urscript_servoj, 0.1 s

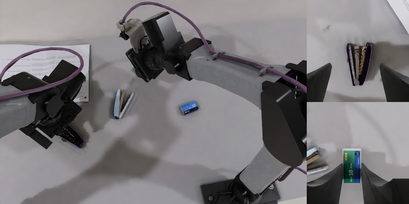R joints 27 103 67 -15 -9 -10, 382 -94 66, 49 42 -77, 64 -76 0, 27. L joints -38 97 63 -55 -19 -82, 245 150 45, 23 25 -94, 71 -71 -2, 78. Camera 7 -7 715, 38 -15 -91, -18 -98 8
servoj([0.4666, 1.7946, 1.1721, -0.2661, -0.1522, -0.1761]) # right
rq_move(175) # right
servoj([-0.6586, 1.6862, 1.1043, -0.9564, -0.3403, -1.4352]) # left
rq_move(26) # left

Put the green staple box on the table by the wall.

servoj([0.4110, 1.9324, 1.3840, -0.3530, -0.3302, -0.3746]) # right
rq_move(255) # right
rq_move(28) # left
